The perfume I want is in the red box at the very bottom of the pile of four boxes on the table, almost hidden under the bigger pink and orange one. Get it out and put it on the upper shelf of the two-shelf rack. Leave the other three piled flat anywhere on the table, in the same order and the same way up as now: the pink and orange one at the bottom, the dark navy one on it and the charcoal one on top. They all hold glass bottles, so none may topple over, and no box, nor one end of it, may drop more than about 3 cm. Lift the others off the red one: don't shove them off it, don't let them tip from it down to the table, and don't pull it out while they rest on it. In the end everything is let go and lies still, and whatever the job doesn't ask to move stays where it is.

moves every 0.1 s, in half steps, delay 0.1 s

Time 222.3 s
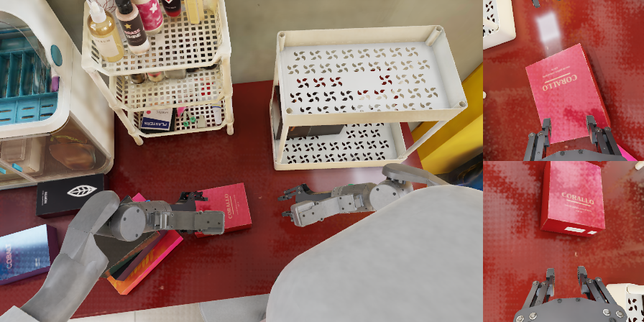C568 R521706305429569512479464591034e640633273 L475701302547584525493531405048e413621215

R470500472479540513514e479544415 L474500532488520502500
R470500472478542512508 L472502532488520502500
R472502473479540513500 L470506531488518502500
R472502473480538511500 L471508529491518501500
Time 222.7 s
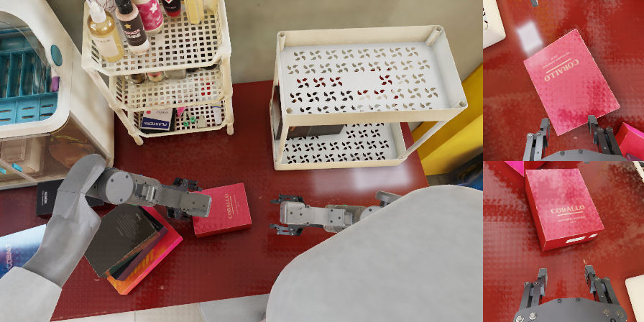C568 R515705301428565524510476597051e636641258 L470701307549587509478523405051e415621226

R478504476481532509500 L475510524493514501500
R478502480485528509500 L476510520493510501500
R486504486491520507500 L483508515496506500500e507482535
R489504485491516505500 L486506512498504499500e504476528
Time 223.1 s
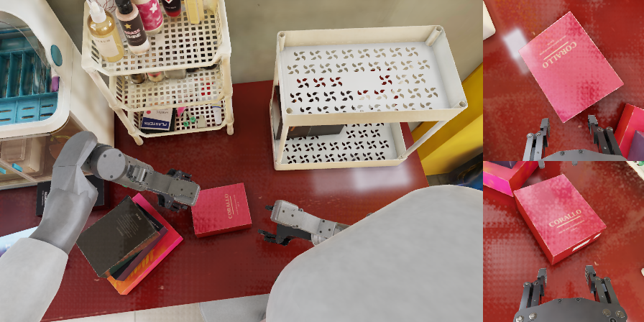C568 R510706297430563533533488594052e630646245 L466703311549587500469518407051e418622235

R497504492495508502500 L489504506
R498502495 L496500505
hold
hold
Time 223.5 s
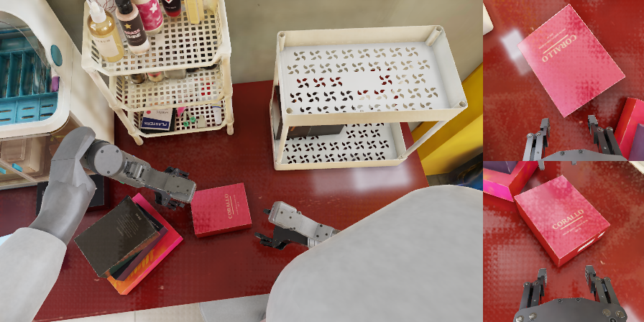C568 R509706296430563534538491592052e628647241 L464704313549587499468517407051e419619239

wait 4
R499510502 L497512501
R494520504 L493524501
R481532509 L494540498
R473538513 L497550497
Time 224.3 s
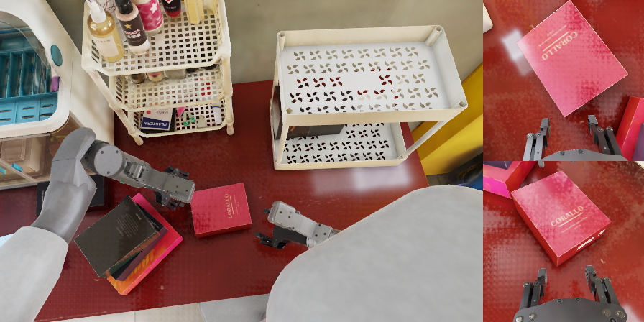C568 R508709297431564534538491592052e626648242 L463707313550587499468517407051e419620239

R470532514 L508544492e506504511
R470524514 L514534488e503498508
R471514512 L516522487
R474510511 L518514488
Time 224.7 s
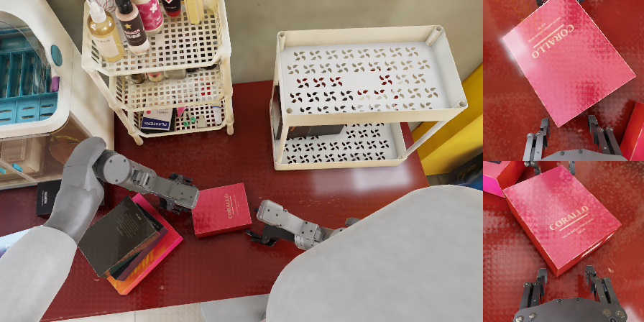C568 R503716299431564534538491592052e621652244 L465715312550587499468517407051e421621241

R479502509 L517508490
R484496506 L515504491
R488488508503500503500 L516502492499500497500
R488484508 L520502489497502497500
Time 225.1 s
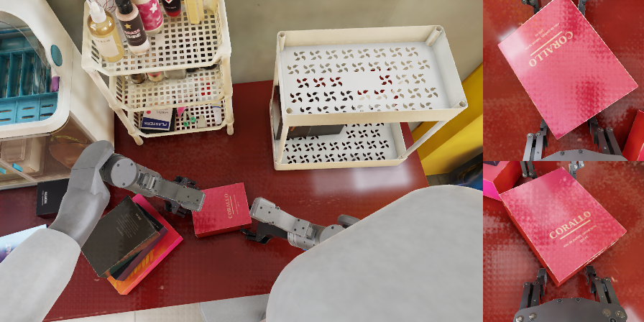C568 R500717301431564534537492592052e618655245 L467716311549587499468517407052e421622240

R486480507502500505500 L519498491
R486476507504500506500 L519494495500504496500
R487464505504500506500 L517482496
R488456504 L514470497e491478501
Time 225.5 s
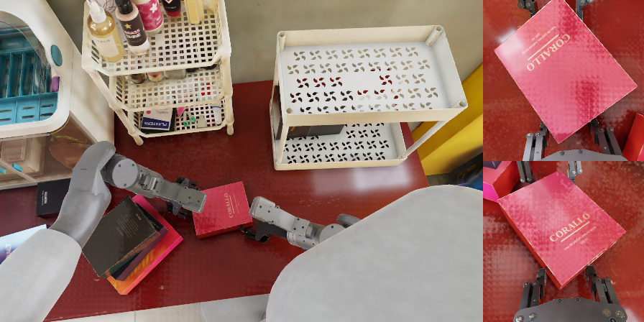C568 R500715301431563534538491592053e618655245 L468715310549587498468516407053e420621240

R490454502 L516464498e491474501
R490458502 L515466500
R491470501 L516478498
R491482501 L516488498
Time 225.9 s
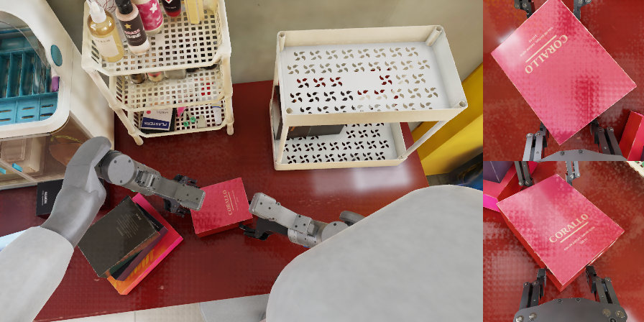C568 R500710302430563535538490592053e619654245 L468710310550587498467517407053e419618240

R492488499 L516494498
R492488499 L515494500
R492488499 L515494500
R492488499 L515494500
R491488501 L515494500
R491488501 L515494500
R491488501 L515494500
R491488501 L515494500
R491488501 L515494500
R491488501 L515494500
R491488501 L515494500
R488478502 L516484498
R488468504 L516474498
R482450508500494504500 L510458502501498498500
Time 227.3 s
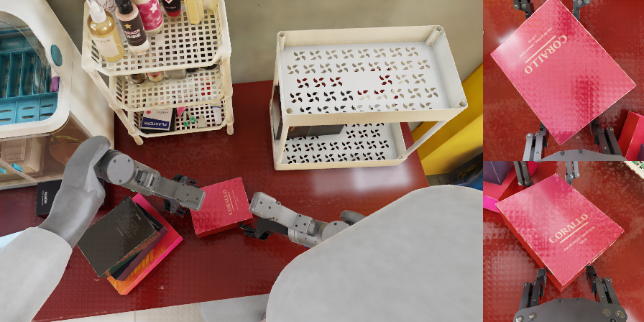C568 R500708302431563535538491592053e619654245 L468709310549587498467516407053e418617239

R478440512500492504500 L506448502502496496500
R472426521502490505500 L499432508502492496500
R469418522502486505500 L494424508502488496500
R468404530505482504500 L490410513502484496500
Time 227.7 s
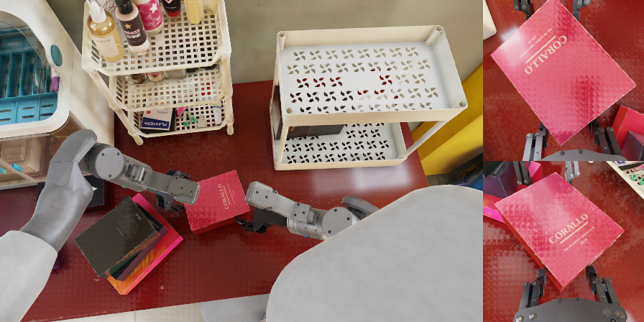C568 R497699304429564530532492594053e618656251 L465699310549587500473515405053e416612236

R466396534502478505500 L486400514502482496500e481450473
R465386542504472506500 L487390516503478497500e482444471
R469382543505470504500 L489386517505474498500
R474380546505468504500 L497382518505474498500
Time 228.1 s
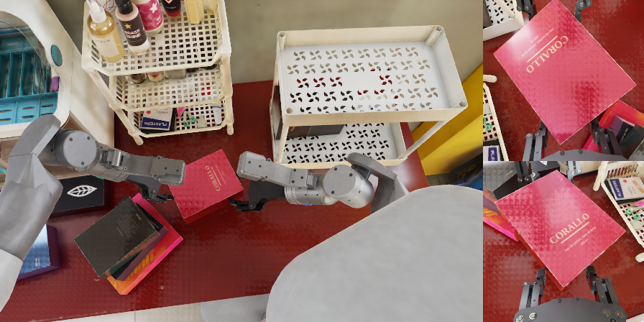C568 R493684310426564519519492598054e615657266 L461683312549587506487515402053e412604231

R480380548504468506500 L501382518503474499500
R490382550503468503500 L513382521503474499500
R497384549503470503500 L521384522505476498500
R508388549503472503500 L533388525505478498500
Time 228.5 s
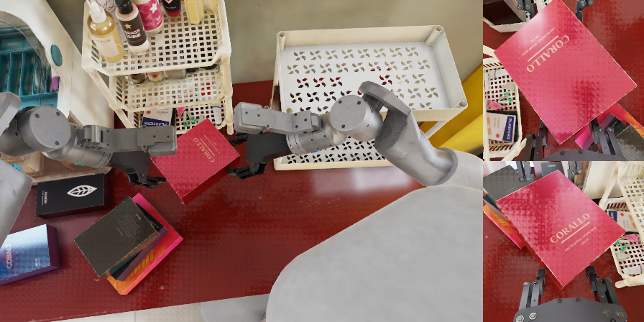C568 R491660321423564501495492600054e612649295 L459659315545587518511514402053e410596226

R517392548503474503500 L541390526504478500500
R534400549504478502500 L556396532504484500500e512450529
R545404547504480502500 L567402537504488500500e518446540
R558416544501486503500 L577414539504492502500
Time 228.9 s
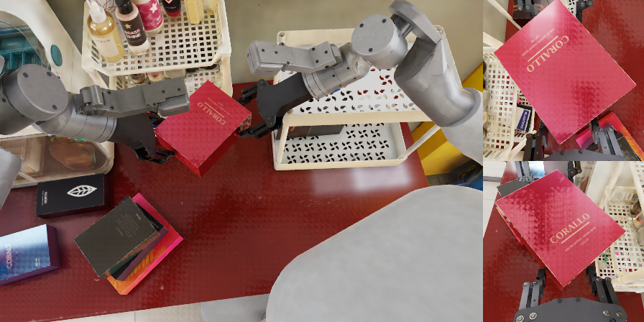C568 R497640331424564489478491597054e614634310 L466639320542587525527515405053e412588229

R567424541501492503500e550424514 L584422544504496500500
R579440539e566424497 L593434547
R588452539502500501500 L598444550504506500500
R592466534500504500500 L602458551504510502500
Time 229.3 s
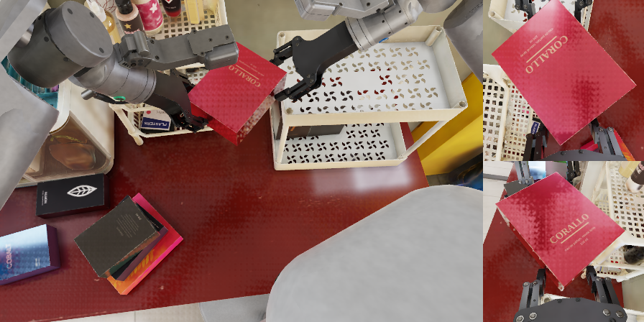C568 R513626341424563486475490596054e624620312 L482626328541587527530515406053e419581242

R595476533498508499500 L604468552503512499500
R598490530497510501500e575432445 L606480553503514499500
R598498530499512502500e578412433 L608488554503514499500e577474571
R601512529499512497500 L608498554501516498500e584480568
